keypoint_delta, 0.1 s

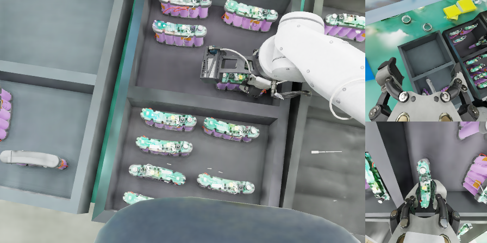R 135 953 259, -23 97 4, 15 0 99, 28. L -372 683 325, 43 60 67, 85 -3 -53, 121. Camera 1049, 0 98 17, 100 0 0

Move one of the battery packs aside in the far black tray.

R498507500504500526495500471
